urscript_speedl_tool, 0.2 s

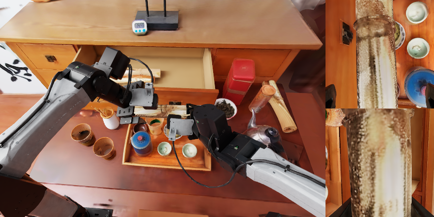R 76 500 319, -28 48 83, 2 -86 51, 48. L -77 477 323, 51 84 18, -8 25 -97, 91. Camera 698, -2 83 56, 100 3 0

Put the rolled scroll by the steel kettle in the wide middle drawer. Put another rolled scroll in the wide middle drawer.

speedl(in_tool([0.000, 0.000, 0.000, 0.00, 0.00, 0.00]), a=5) # right
rq_move(156) # right
speedl(in_tool([0.001, -0.003, 0.032, -0.03, -0.01, 0.01]), a=5) # left
rq_move(17) # left
